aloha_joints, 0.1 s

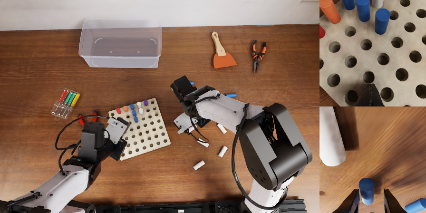R joints 28 114 66 -39 24 -98, 341 -145 21, 24 -34 -91, 82 57 0, 26. L joints -12 76 14 12 13 17, 261 154 29, 54 -35 -76, -54 -84 1, 0. Camera 68 29 794, 37 -2 -93, -3 -100 1
[-0.211, 1.329, 0.252, 0.203, 0.230, 0.293, 0.00, 0.496, 1.984, 1.151, -0.680, 0.426, -1.705, 0.27]

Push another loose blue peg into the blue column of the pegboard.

[-0.210, 1.342, 0.237, 0.191, 0.223, 0.299, 0.00, 0.494, 2.015, 1.153, -0.682, 0.419, -1.698, 0.26]
